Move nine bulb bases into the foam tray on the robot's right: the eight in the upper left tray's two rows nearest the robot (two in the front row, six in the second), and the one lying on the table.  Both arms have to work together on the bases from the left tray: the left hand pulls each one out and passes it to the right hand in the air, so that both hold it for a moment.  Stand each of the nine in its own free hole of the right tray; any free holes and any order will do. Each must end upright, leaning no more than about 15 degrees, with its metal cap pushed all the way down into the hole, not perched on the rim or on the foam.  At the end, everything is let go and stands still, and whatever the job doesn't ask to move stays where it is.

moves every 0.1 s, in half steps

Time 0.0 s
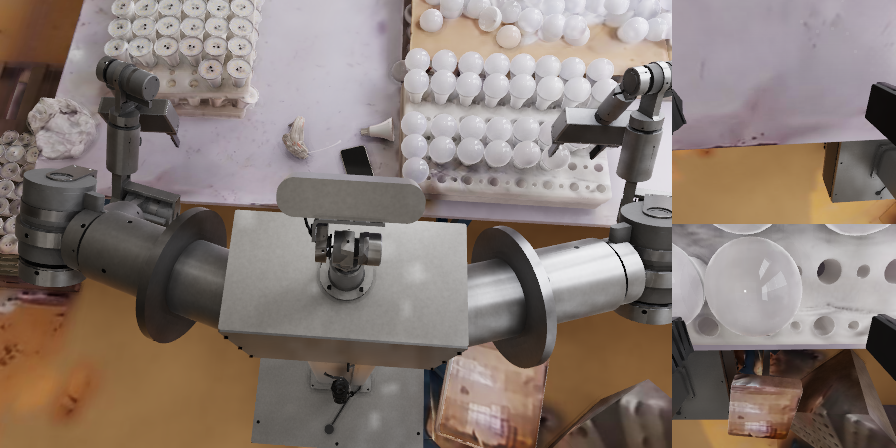C569 R648800404500600501600500493096e672785359 L384814419502600500600498494096e376799368

L515494509507500500460
L532486520516500499460
L558476537531500500485
L579466552542498500500
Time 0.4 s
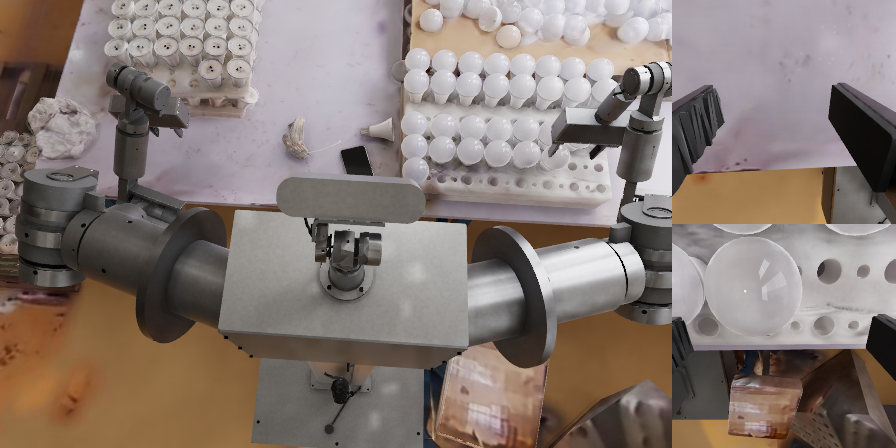C569 R648800404500600501600500493096e672785359 L393810426502598519600499494056e380800366

L594462559548500501500
L598464564552500500500
L573476546556500498500
L544490529557500497500
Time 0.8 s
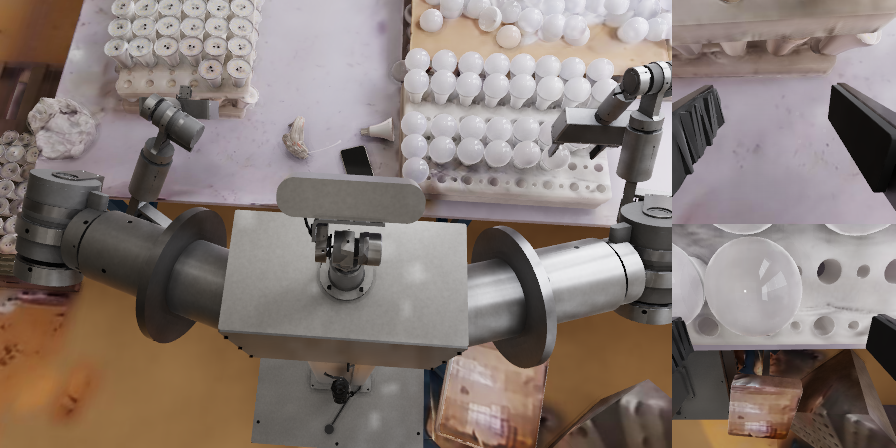C569 R648800404500600501600500493096e672785359 L410803438503584554600500495056e383803358

L531498519557500497500e665542281
L533508508555500494500
L528510506549500495500e458510338
L522508510548500498500e432500368
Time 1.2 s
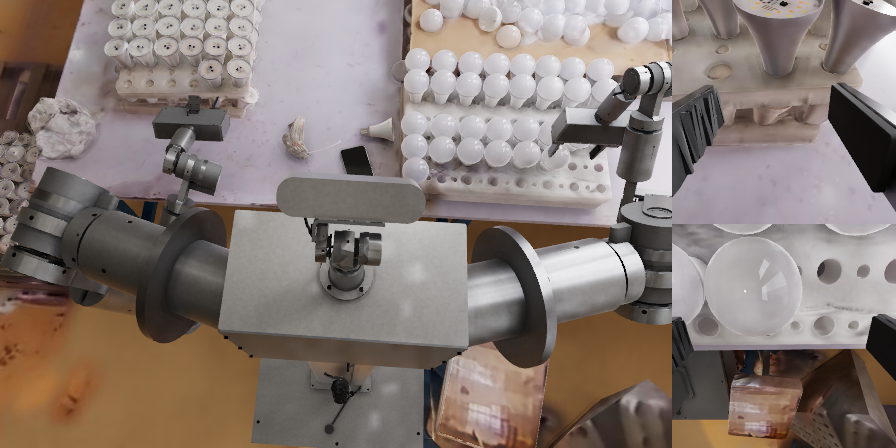C569 R648800404500600501600500493096e672785359 L417800444504546589600499496055e398809314

L516508507536502501500
L506512499519500500500
L503504501509500499500
L499506498
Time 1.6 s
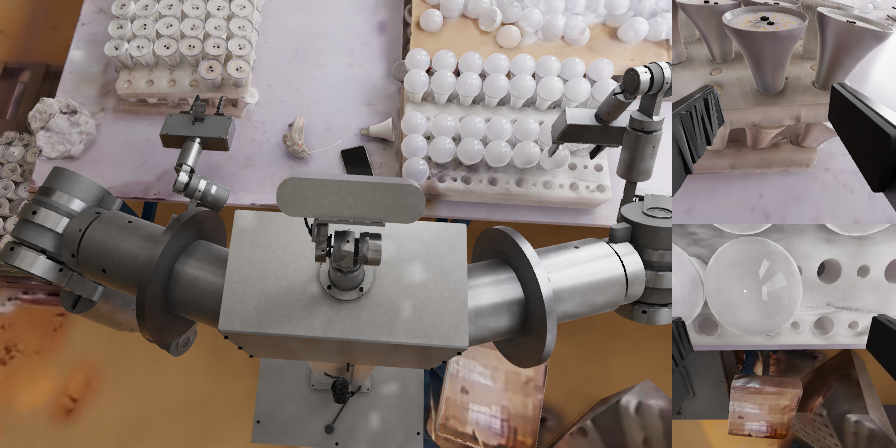C569 R648800404500600501600500493096e672785359 L419801445505533594600500495055e394808303

hold
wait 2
L497506518
L496512535
L495518557501500502500
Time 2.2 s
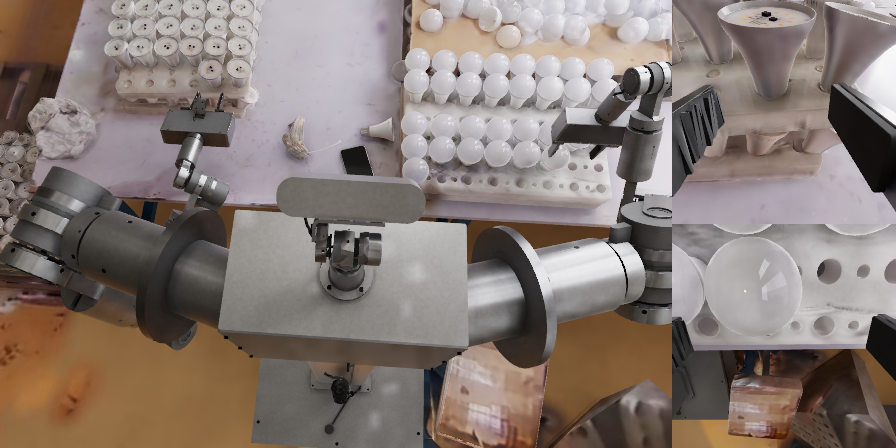C569 R648800404500600501600500493096e672785359 L418803451505533594600501495055e394809308

L495522576
L495520571
L498516560
L500516549
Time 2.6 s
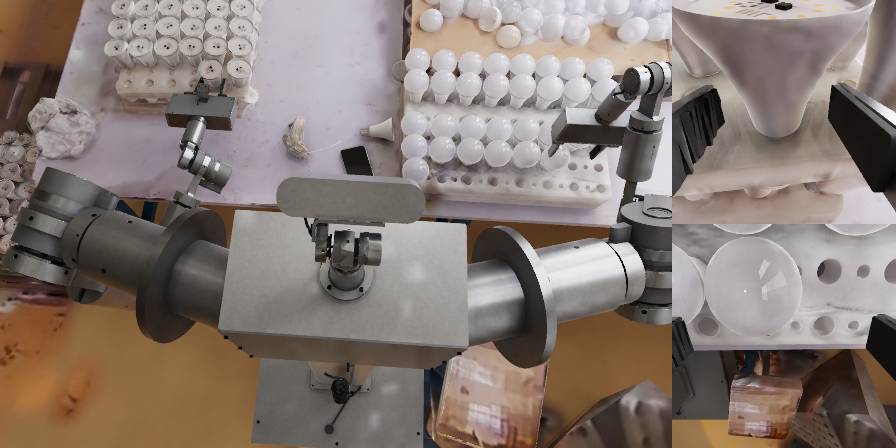C569 R648800404500600501600500493096e672785359 L418808465505533594600501495055e393810320

L500512542
L502504522
L500498504
hold
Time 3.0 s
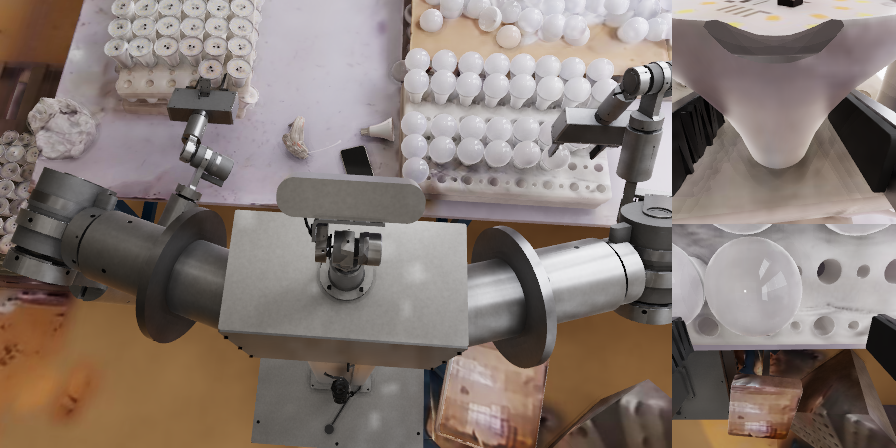C569 R648800404500600501600500493096e672785359 L418809469505533594600501495055e394810324

hold
hold
R500500500500500500476 L500500500501500502460
R500500500500500500476 L500500500501500502460
R500500500500500500495 L500500500500500500460
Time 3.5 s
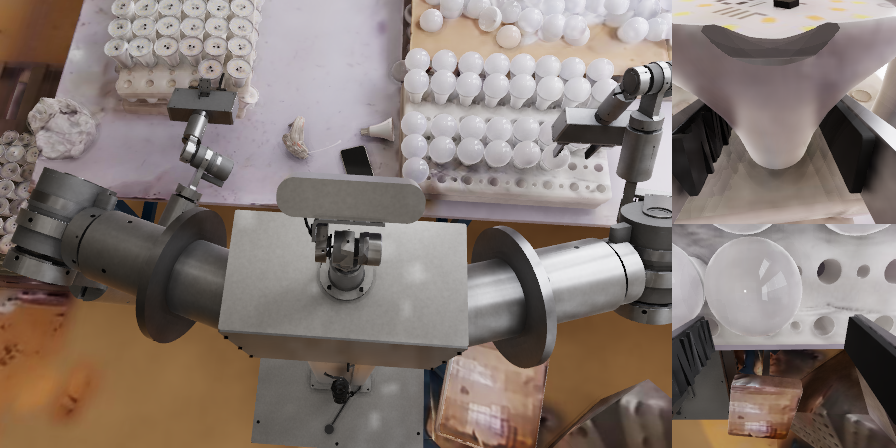C569 R648800404500600501600500493072e673785359 L418809469504532594600502495042e394810324

R500498500e521490499 L500500500500500500460
R495488508507492500500e527484502 L500480500500500500460
R494480513513484499500 L502460499
R452470525515484502500 L507452481
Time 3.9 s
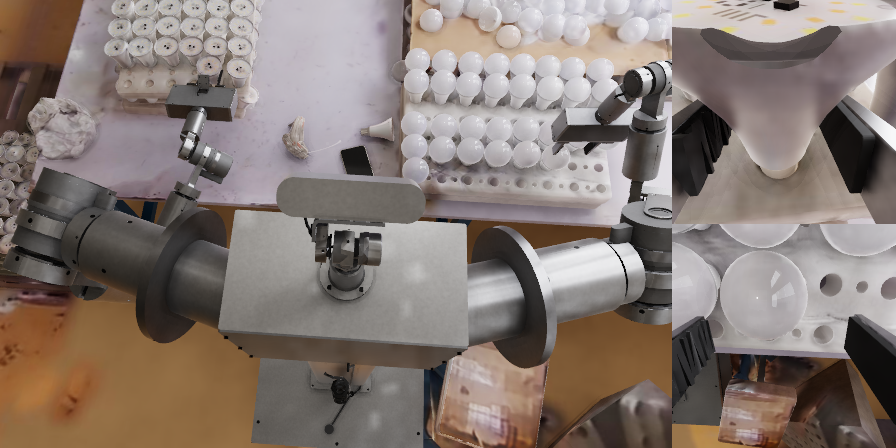C569 R645796406499600508600501501072e674783361 L418803468504533594600502495042e394810324

R412464536518486506500 L511452465
R387472538512494509500e436490556 L527468429
R375480533505502508500e424488556 L541482396
R373480534504502510500 L584490415501512506490
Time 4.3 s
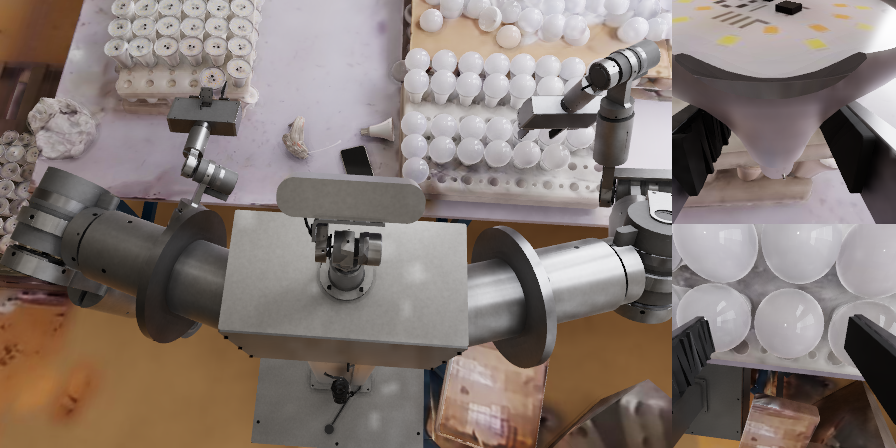C569 R621791414493599515600506504072e659781372 L426796452506532595600503493042e398809314

R371482535504502510500 L619494445503526512490
R372482533504504510500 L629492472505532516490e483502518
R369482532504502510500 L635494489505532516490e483506548
R369482532504502510500 L632492496506532517490
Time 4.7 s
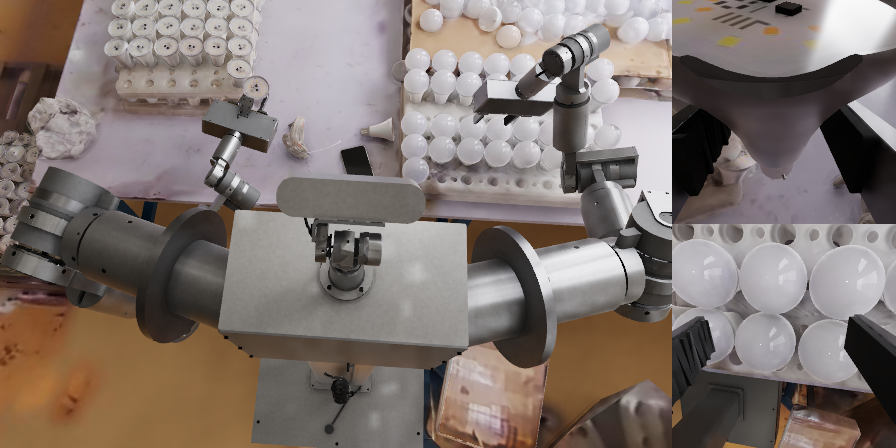C569 R593787422486597518599514501072e638779380 L455795446524530592594515470042e398809316

R369480532504504510500 L634490496508532516490
R371480531504502510500e416476520 L634490496507532515490
R371482531504502510500 L634490496505532516490
R371482531504504510500 L634488496508532516490
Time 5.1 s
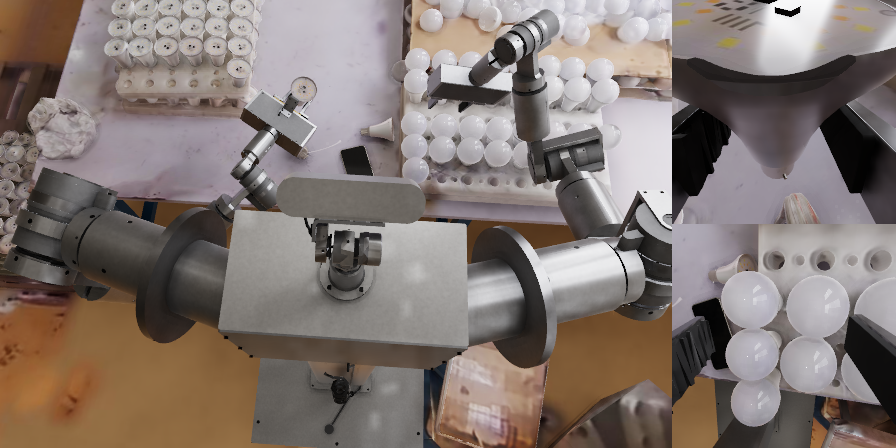C569 R565783430480596522598521498072e618774383 L485794445543530585582528449042e403808330

R373482530504504510500 L634488496508532516490
R371480528504502510500 L627490496505530516490
R372478525503502508500e400468491 L623488497507530515490
R378476520504502507500e403468485 L589492499506522510490e520480563
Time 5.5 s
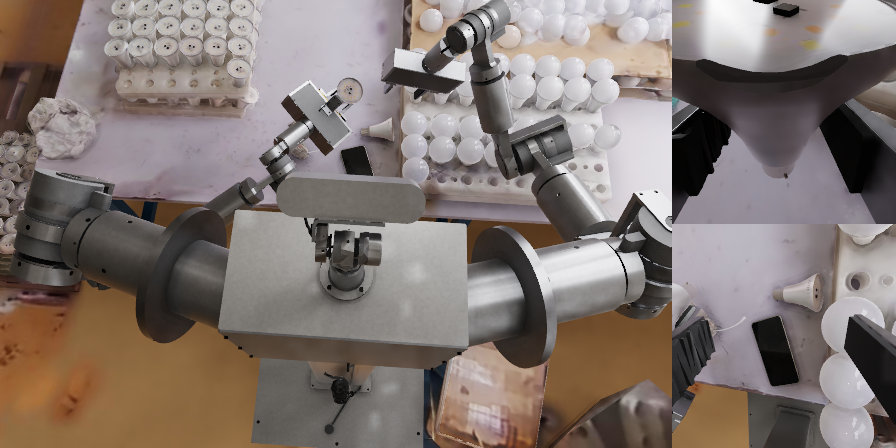C569 R541779436475594525596527496072e601768384 L510792444557533576566538435042e409804343

R380474511507500507500 L554492499504512507490e511484545
R413480507506500506500 L528496499502506503490
R446486501 L506498501
R475492501
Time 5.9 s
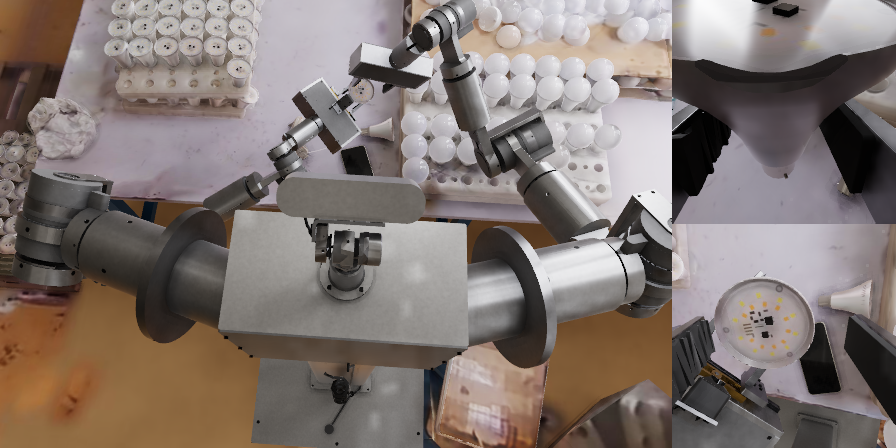C569 R521775438471592528595531497072e588762382 L517791444560533573561541432042e411802349

R496496500e486504490
Re491506489
R496500498
hold
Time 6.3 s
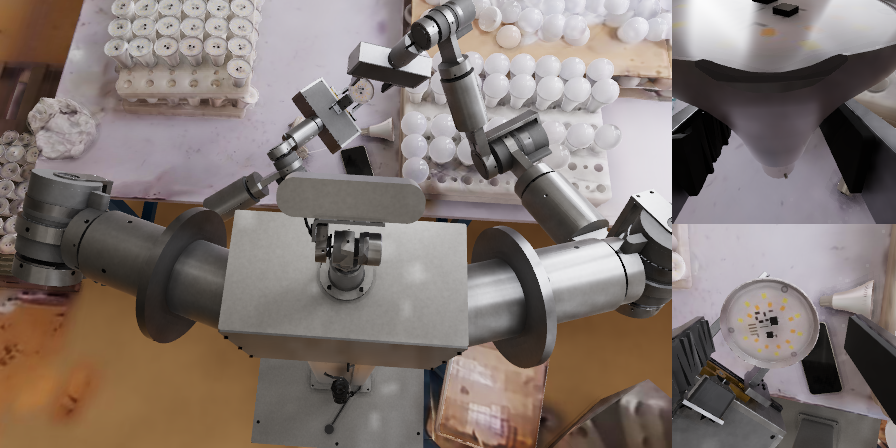C569 R520775438471592528595531497072e586762380 L517791444560533573561541432042e411802349

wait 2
R489510497507504496506
R481522496513506490506
R482534502507504493500
R484542512
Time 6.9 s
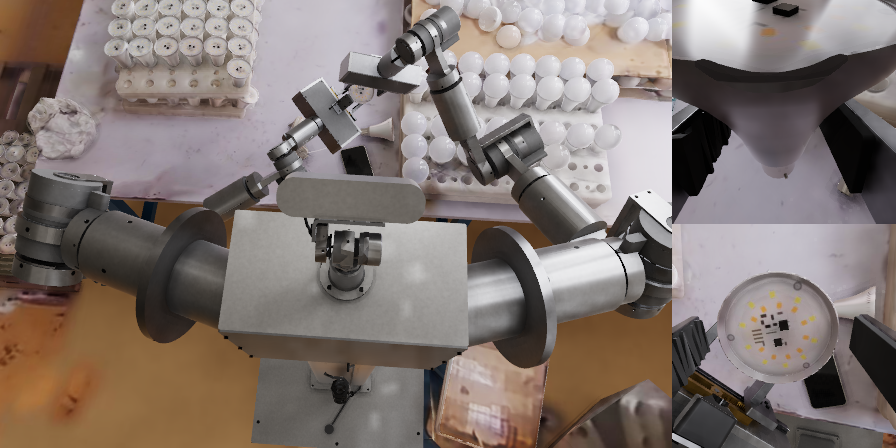C569 R517780439476591534596527496078e584764378 L517791444560533573561541432042e411802349

R493526507e493512485
R500506500e491506489
hold
hold
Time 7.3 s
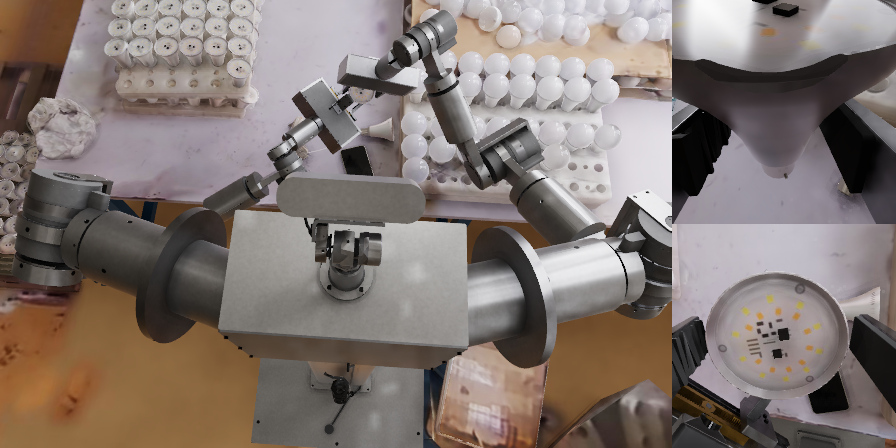C569 R516782439476591534596527496078e583765376 L517791444560533573561541432042e411802349

hold
R500502500500498500495
R500502500500498500495
R500502500500500500492
R500500500500500500492
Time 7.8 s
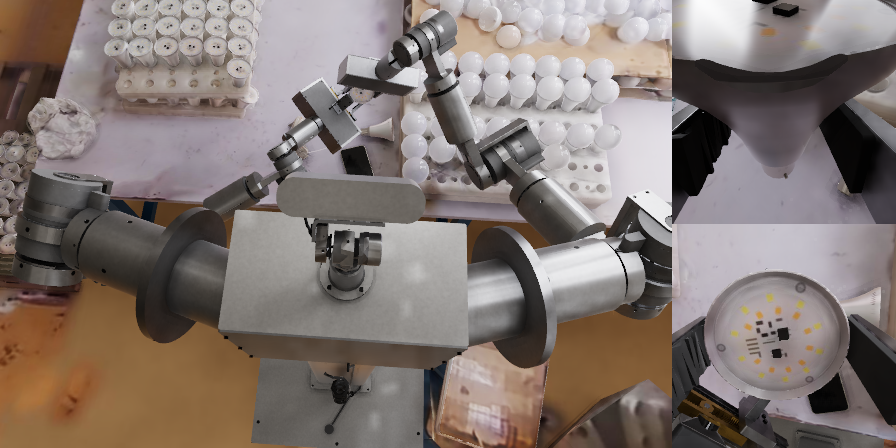C569 R516782439476591534596527497067e583765376 L517791444560533573561541432042e411802349

R500500500500500500492
R500502500500500500492e491504489
R500500500500500500492e490502492
R499500498498500501492
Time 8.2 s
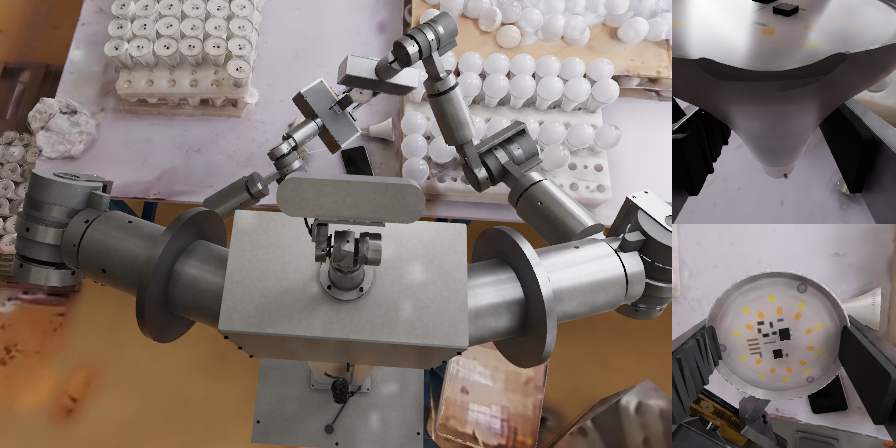C569 R516782439476591534596527497060e582766375 L517792444560533573561541432042e411802349

R500500500500502500492
R500500500500502500495
R500500500500500500495
R500500500500500500506 L500500500500500500528
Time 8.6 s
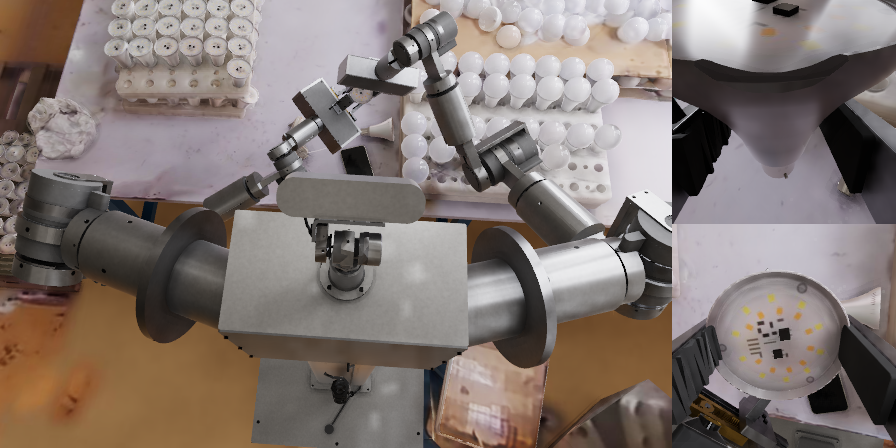C569 R516782439476591534596526497060e582766375 L517792444560533573561541432046e410803349

L499498498500500500528
L487492482500500500520
L474486466
R520500506497496499500 L432490467497490495500
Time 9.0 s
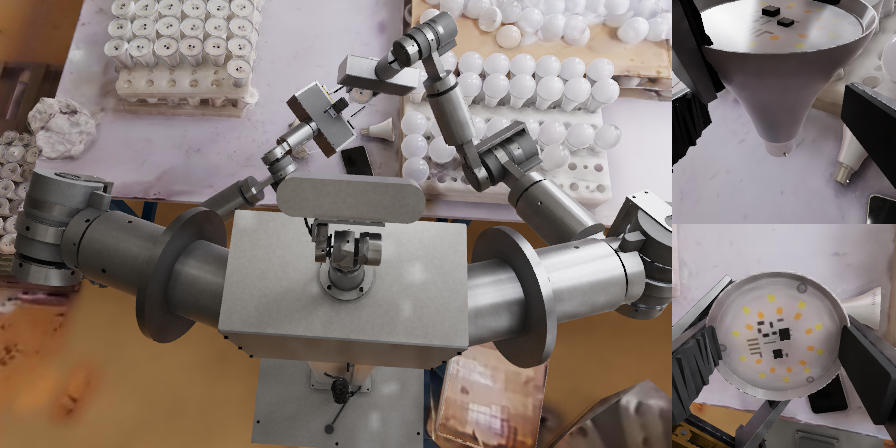C569 R517783439476591533596526497060e583766376 L511789439559532574563540433069e408804345

R541502512493492497500 L392496471496480490500
R577502525491486494500 L373514492493468485500
R608500534488478491500e551490537 L364526512492460479500
R623502534485476491500e558486540 L365530518491460478500
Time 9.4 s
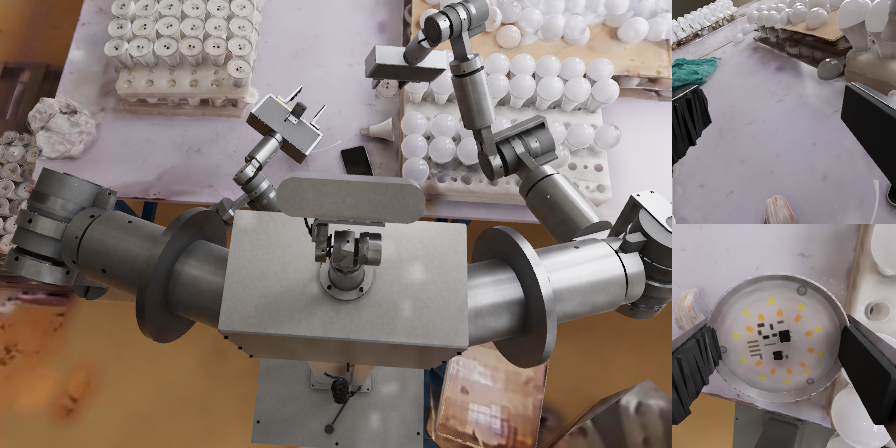C569 R532783443477594524597522507060e591765381 L486791439545529584580529447069e400808329

R629502530482476490500 L363532519490460480500
R634504522489478490500 L365530518490462480500
R634504515496482493500 L362530517492460479500e481502451
R635510505499484494500 L368528519493462481500
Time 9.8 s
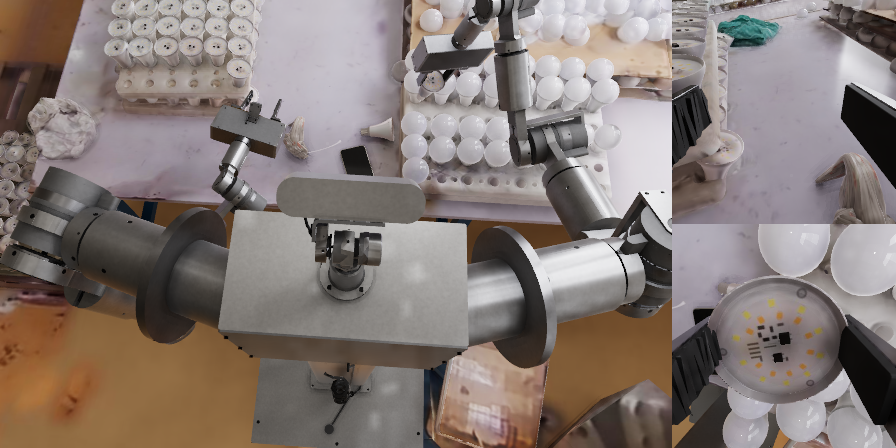C569 R564784447481597511596516524060e610764389 L452798444519530593597510477070e396809314

R634510496499484494500 L375526519491464482500
R636510495499486494500e579522498 L407520513493472485500
R635510494499486494500e577518495 L441512508496482490500
R634512492499484494500 L472506504498492497500
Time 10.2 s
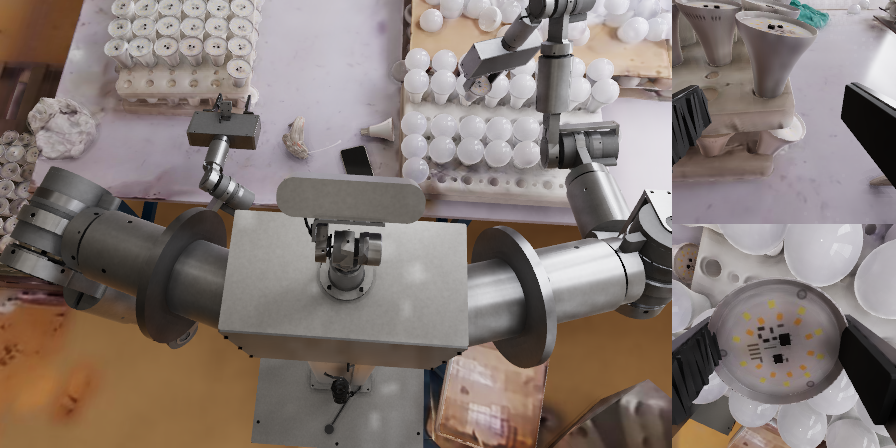C569 R594786446484598508592512536060e629768388 L435801446505533594600500495070e396809310

R637512493499484494500 L494502501e489502505
R634510492499486494500
R634510492499484494500
R638510492497484492500
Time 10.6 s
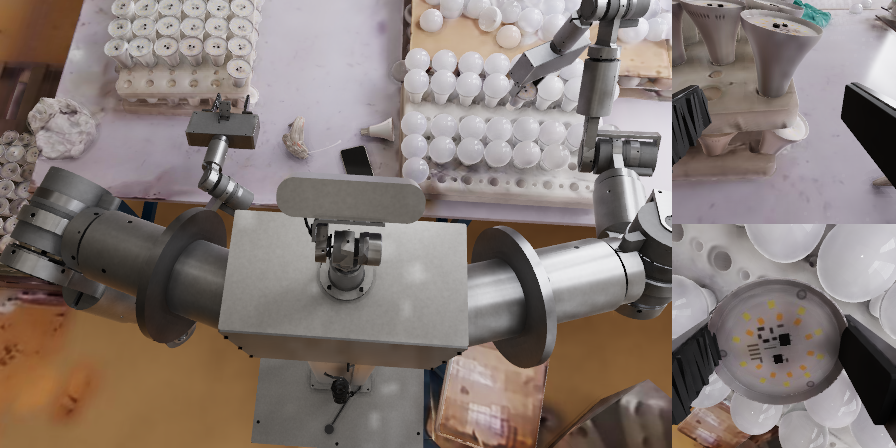C569 R623789444488599505587508548060e649769386 L434801446505533594600500495070e395809311

R636510491497486492500
R636510491499484494500
R637510490499484494500
R637510490499486494500
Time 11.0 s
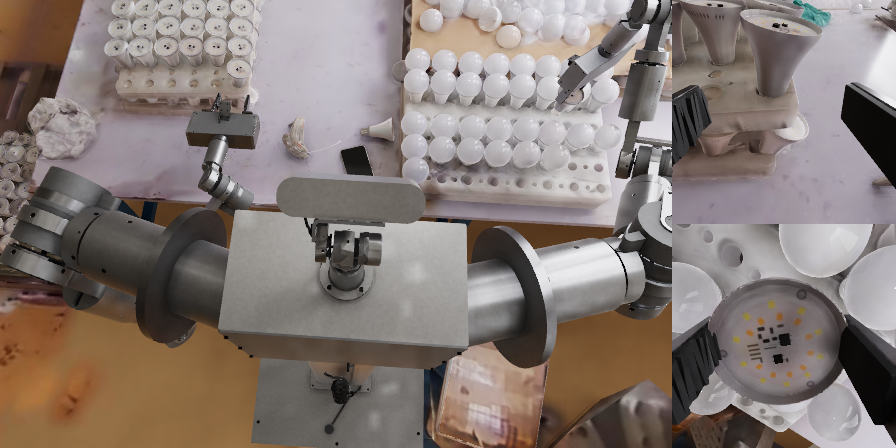C569 R652791442493600502581505559060e669767380 L434801446505533594600500495070e395809311

R633512490499484494500
R626528490497488492500
R614542490497492492500e544504465
R574544494499496494500e520512476
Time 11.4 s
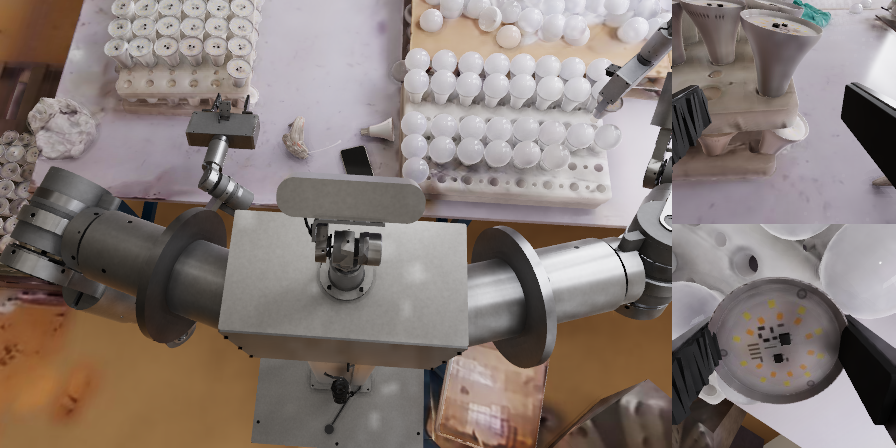C569 R677798440498600501576501566060e681766374 L434801446505533594600500495070e395809311

R536540497500500496500
R515522498
R503504498
hold
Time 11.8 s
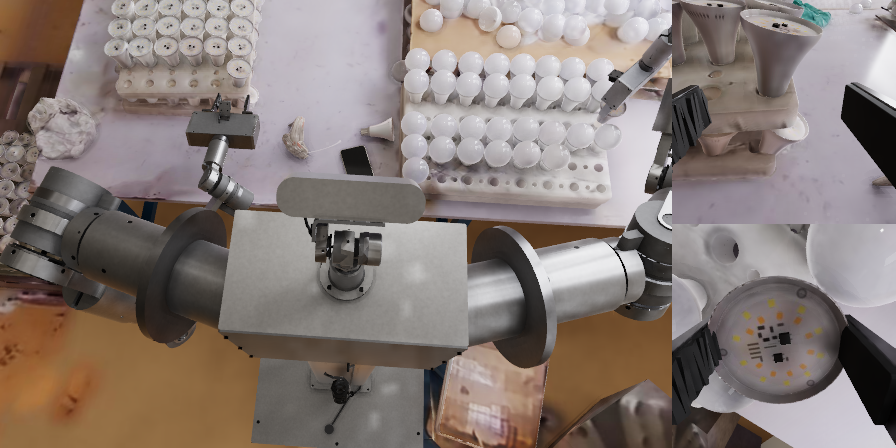C569 R680802440499600501576500565060e682768371 L434801446505533594600500495070e395809311

hold
R498516497 L501506516501500506486
R496532493 L500512533501500513486
R497536495 L496520554501500521500
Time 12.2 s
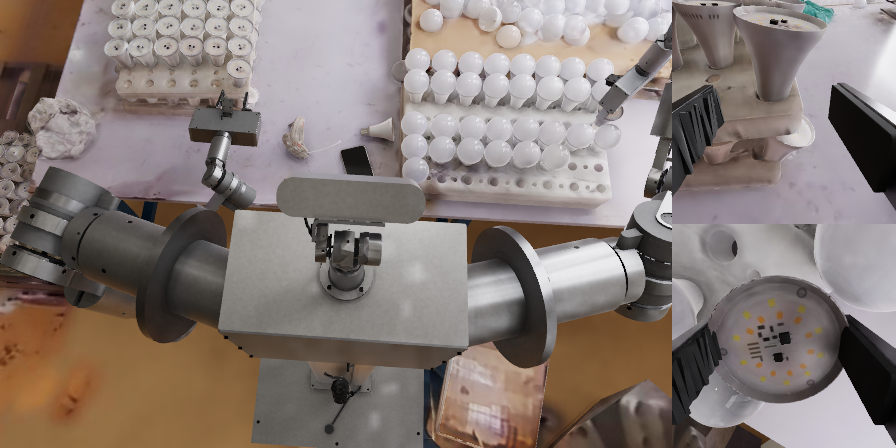C569 R680805439499600501576500565060e682769370 L434803450503533594600505495056e395810314

R499536498 L497524570503500527500
R500528500 L499520567502500518500
R500522500 L501516558500500507500
R499516498 L501512547
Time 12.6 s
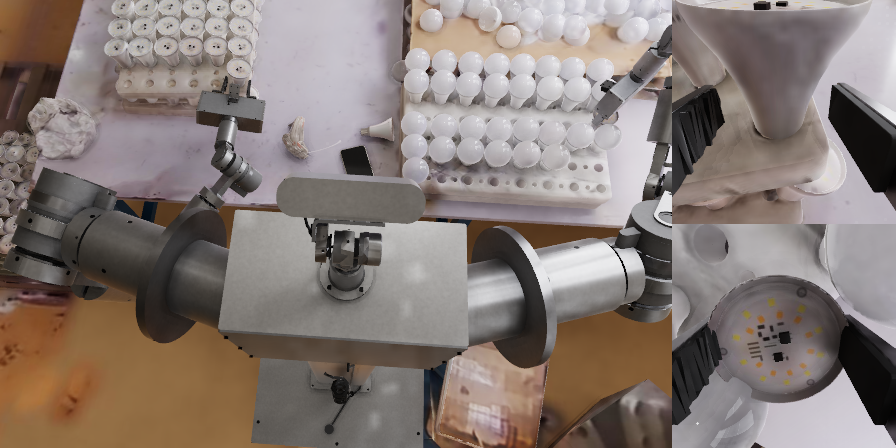C569 R680812439499600501576500566060e682772368 L434808465499533595598519495056e395810328

R499510498 L501510539
R500504500 L501504521
L499500506
hold
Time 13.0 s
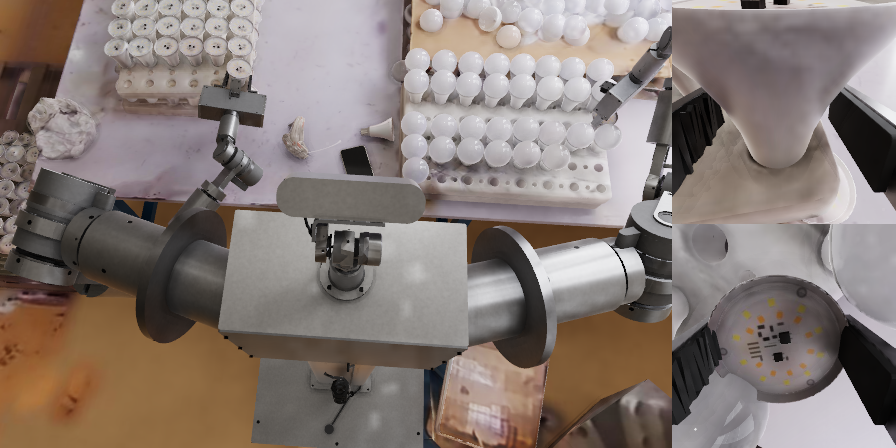C569 R680812439499600501576500565060e682772367 L435809469499533595598519495056e396809332

hold
R500502500500500500514 L500500500500500500460
R500502500500500500513 L500500500500500500460
L500500500500500500460
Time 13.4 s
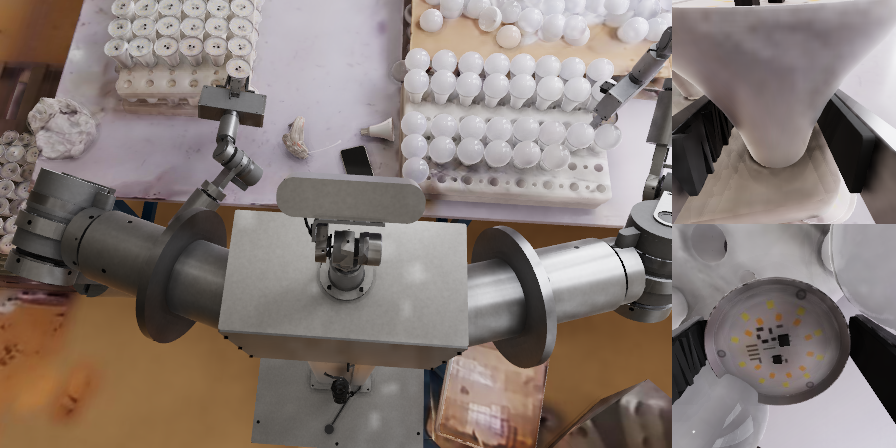C569 R680812439499600501576500565073e682772367 L435809469499533595598519495042e396809332

R500498500 L500498500500500500460
R498476501 L504478500500500500460
R496456500 L508460502
R475430501503502501500 L525454494
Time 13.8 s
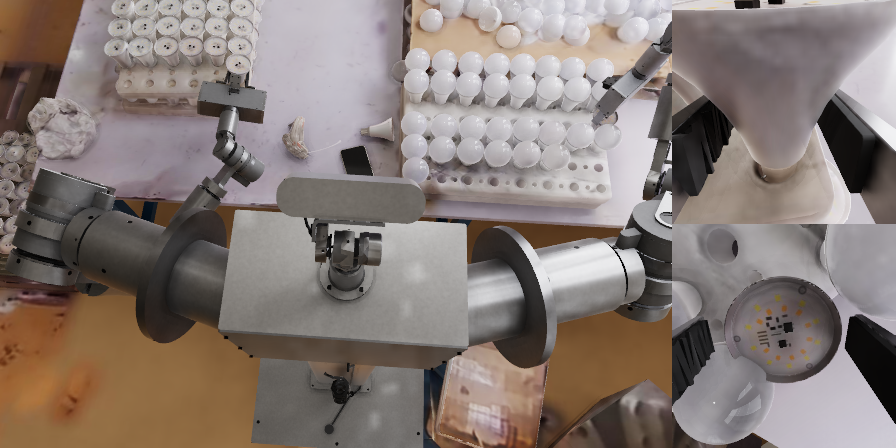C569 R678805439499600501576500565073e681770370 L436804469498533594598519495042e399809333

R452408502501504502500 L540452485
R409434502504512507500 L579462467
R373466501506522510500 L610472453
R366480496504522510500 L626480452503520505490
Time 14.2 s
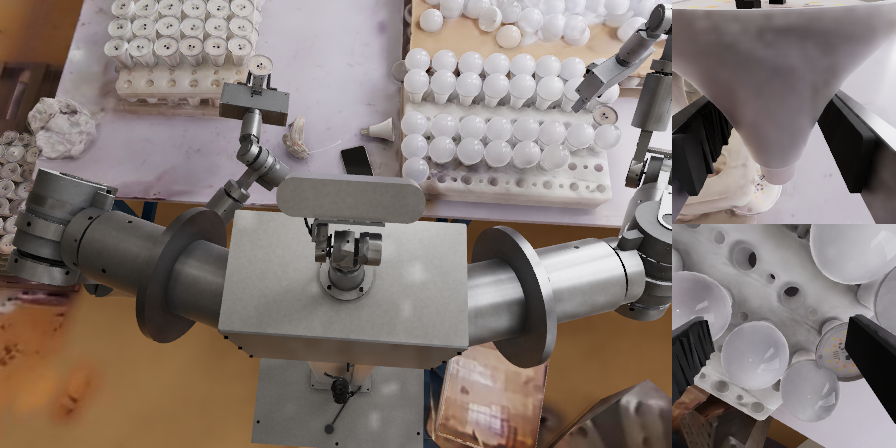C569 R657793439494600503583503555072e670770377 L455796461501532595598520492042e409807332

R364484497504518510500 L633484457505540511490e484500512
R361486497504518510500 L630490459504544514490e471502532
R361486497504520510500 L630488464504546514490
R361484497504520510500 L631490465504546514490
